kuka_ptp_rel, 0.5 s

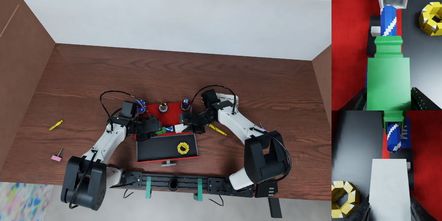R joints 21 97 58 -44 -45 -78, 244 -27 106, -17 69 -70, 98 20 -4, 30. L joints -10 75 36 -34 40 64, 221 108 94, 13 -66 -74, -98 -20 1, 30. Camera -15 52 931, 38 1 -92, 7 -100 1

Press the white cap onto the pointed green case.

R: PTP_REL {A1 -0.09, A2 0.09, A3 -0.06, A4 0.01, A5 -0.17, A6 0.09}
R: GRIP(0.3)
L: GRIP(0.0)
